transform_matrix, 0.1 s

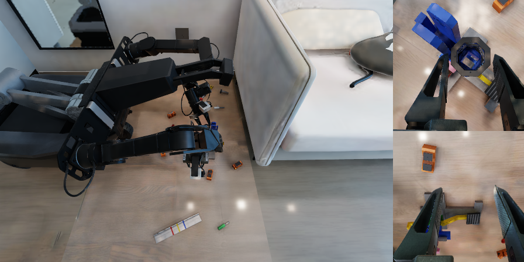R 267 -250 190, -1 0 -100, -100 -1 1, 50. L 307 -22 198, 45 -54 -71, -80 -60 -6, 41. Camera 287 -663 980, -2 61 -79, 100 5 1
right matrix: 0.008 -1.000 -0.006 0.267 -1.000 -0.008 0.001 -0.250 -0.001 0.006 -1.000 0.190; gripper: 0.050
left matrix: 0.397 -0.800 0.450 0.307 -0.596 -0.598 -0.536 -0.022 0.698 -0.056 -0.714 0.198; gripper: 0.041

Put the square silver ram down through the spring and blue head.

right matrix: 0.007 -1.000 -0.006 0.267 -1.000 -0.007 0.002 -0.250 -0.002 0.006 -1.000 0.190
left matrix: 0.397 -0.797 0.455 0.306 -0.592 -0.601 -0.537 -0.019 0.701 -0.056 -0.711 0.201; gripper: 0.050
